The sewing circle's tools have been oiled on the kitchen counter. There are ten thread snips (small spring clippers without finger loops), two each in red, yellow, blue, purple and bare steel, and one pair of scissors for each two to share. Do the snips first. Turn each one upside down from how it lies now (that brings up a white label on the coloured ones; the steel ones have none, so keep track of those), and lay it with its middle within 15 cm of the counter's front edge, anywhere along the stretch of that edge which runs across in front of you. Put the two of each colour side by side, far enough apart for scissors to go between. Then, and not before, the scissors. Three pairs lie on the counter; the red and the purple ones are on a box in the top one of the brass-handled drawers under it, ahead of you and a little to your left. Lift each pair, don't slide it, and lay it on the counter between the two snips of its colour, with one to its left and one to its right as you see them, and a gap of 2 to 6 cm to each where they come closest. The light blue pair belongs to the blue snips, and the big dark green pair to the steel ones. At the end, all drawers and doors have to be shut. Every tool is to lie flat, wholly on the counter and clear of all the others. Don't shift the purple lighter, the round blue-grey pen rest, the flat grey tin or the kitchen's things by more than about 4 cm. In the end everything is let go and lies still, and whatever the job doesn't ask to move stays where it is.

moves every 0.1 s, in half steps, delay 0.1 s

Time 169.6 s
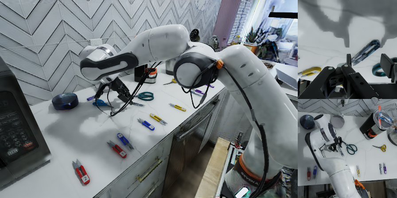C533 R482616423563578504491502600052e538540366

R492510519506498485500
R492510516505496487500
R492510516505496491500
R492508519503494495500
R495502518504494497500
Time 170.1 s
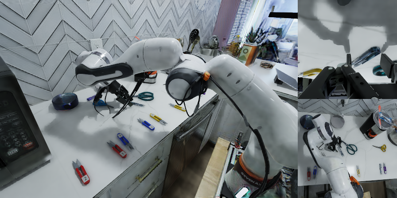C533 R481618423567574504493501600052e535548366

R497498519503494499500
R500496518501494498500
R500496516501494498500
R501498514501492498500e497504494
R501500514501492498500
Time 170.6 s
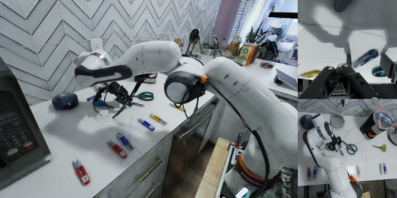C533 R481618424567574504493501600052e534551366

R501500512501494498460
R497504505499496502460
R495506504499498502460
R495504504498498504462
R495504504498498504472
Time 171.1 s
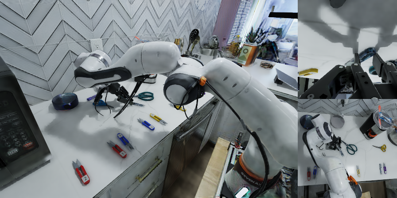C533 R481618425568573506490500600018e534551366

R496504503499500502482
R497504501499500502486
R498504499499500502486
R498504499499500502486
R498504499
R498504499
R498504499
R498504499
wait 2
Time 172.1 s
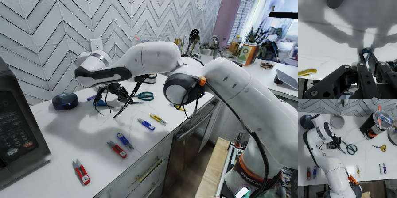C533 R481618426567574506490501599014e534550366

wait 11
R501478498
R503454499
R511436501498498517490
R520420504498498533490e579324479
R543408505495498547490e622272472
R571398499492498553490e657250461
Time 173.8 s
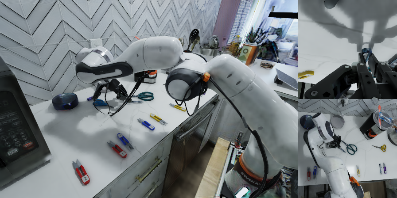C533 R475612430552585509487497599014e542537364

R604396488488498552490e683254450
R625442462485498528490e654310453
R643520436480498499490
R627584427481498481490
R602570450486494497490
